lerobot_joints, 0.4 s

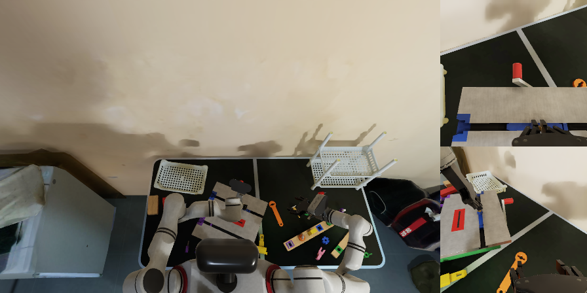R joints 1 88 -65 -80 -96 -86 106, 344 -337 151, 47 52 -71, 78 -63 6, 63. L joints -83 -113 135 74 130 78 -245, 355 -73 115, 32 -14 -94, -39 -92 0, 8. Camera -12 21 1329, 50 0 -87, 0 -100 0
{"right_j1.pos": 0.8, "right_j2.pos": 87.9, "right_j3.pos": -64.8, "right_j4.pos": -80.2, "right_j5.pos": -96.2, "right_j6.pos": -85.7, "right_j7.pos": 106.4, "right_grip.pos": 100, "left_j1.pos": -82.8, "left_j2.pos": -112.7, "left_j3.pos": 134.6, "left_j4.pos": 73.7, "left_j5.pos": 129.7, "left_j6.pos": 78.2, "left_j7.pos": -244.6, "left_grip.pos": 12}

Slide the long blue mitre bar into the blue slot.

{"right_j1.pos": 0.8, "right_j2.pos": 87.9, "right_j3.pos": -64.8, "right_j4.pos": -80.2, "right_j5.pos": -96.2, "right_j6.pos": -85.7, "right_j7.pos": 106.4, "right_grip.pos": 100, "left_j1.pos": -82.8, "left_j2.pos": -112.6, "left_j3.pos": 135.2, "left_j4.pos": 74.2, "left_j5.pos": 130.0, "left_j6.pos": 77.8, "left_j7.pos": -244.8, "left_grip.pos": 36}
